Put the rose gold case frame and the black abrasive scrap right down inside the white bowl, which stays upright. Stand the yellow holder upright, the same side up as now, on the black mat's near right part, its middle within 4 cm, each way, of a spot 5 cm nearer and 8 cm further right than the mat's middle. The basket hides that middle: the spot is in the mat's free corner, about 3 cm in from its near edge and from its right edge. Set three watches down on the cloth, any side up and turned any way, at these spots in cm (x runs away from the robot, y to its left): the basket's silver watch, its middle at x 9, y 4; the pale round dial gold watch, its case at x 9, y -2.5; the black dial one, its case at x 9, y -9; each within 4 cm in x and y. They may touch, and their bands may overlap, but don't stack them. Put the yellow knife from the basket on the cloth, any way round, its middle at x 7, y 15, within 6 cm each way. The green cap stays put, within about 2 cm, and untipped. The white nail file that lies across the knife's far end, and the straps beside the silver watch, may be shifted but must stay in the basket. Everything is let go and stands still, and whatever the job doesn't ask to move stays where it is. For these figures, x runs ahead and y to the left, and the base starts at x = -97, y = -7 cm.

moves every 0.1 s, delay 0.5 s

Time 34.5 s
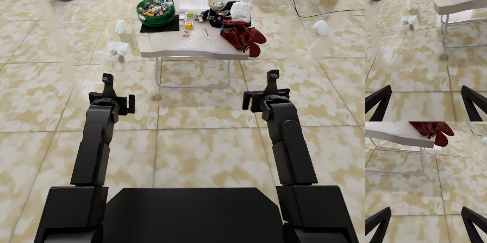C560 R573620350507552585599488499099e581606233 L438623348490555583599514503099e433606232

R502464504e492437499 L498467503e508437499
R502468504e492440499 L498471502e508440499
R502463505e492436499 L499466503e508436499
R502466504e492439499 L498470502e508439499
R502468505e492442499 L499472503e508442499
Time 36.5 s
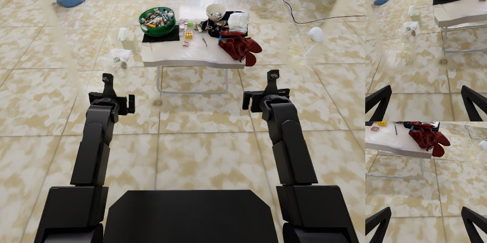C560 R569621350507552585599488499099e578607233 L435624348489555583599514503099e430607231

R502478503e492451499 L499481502e508451499
R503482502e492454499 L499482501e507453499
R503483502e493456499 L498483501e507456499
R501482502e493459499 L499482501e507459499
R501482501e493462499 L500482500e507462499
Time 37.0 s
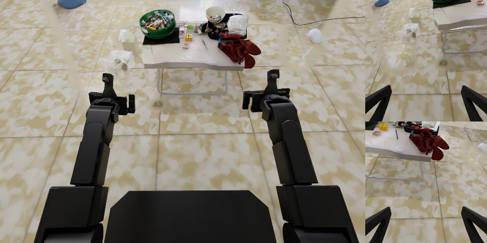C559 R572617353508550586599488498099e579604235 L438622353491555583599514502099e431604236

R501481501e493465499 L502482501e507465499
R500482501e495468499 L502483500e506468499
R500483501e496471499 L500484500e504471499
R500483500e497473499 L499483500e502473499
R500483500e498476499 L500484500e502476500
